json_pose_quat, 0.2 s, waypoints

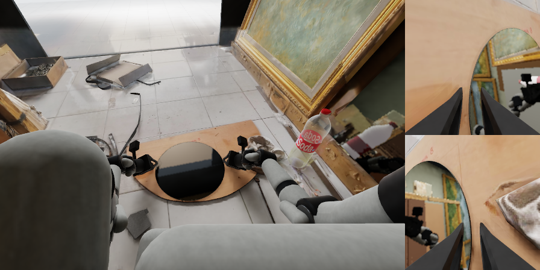R 575 -54 26, 52 48 -71, 5 -84 -54, 21. L 557 287 28, 58 -41 -70, 5 -84 54, 24. Base. Camera 64 61 731, 69 0 -72, 0 -100 0
{"right": {"position": [0.575, -0.054, 0.026], "rotation": [0.276, -0.923, 0.050, -0.264], "gripper": 0.021}, "left": {"position": [0.557, 0.287, 0.028], "rotation": [0.259, 0.916, 0.108, 0.288], "gripper": 0.024}, "base": [0.000, 0.000, 0.000]}

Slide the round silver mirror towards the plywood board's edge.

{"right": {"rotation": [0.273, -0.923, 0.050, -0.265], "gripper": 0.022}, "left": {"position": [0.557, 0.286, 0.028], "rotation": [0.256, 0.916, 0.108, 0.289], "gripper": 0.025}}
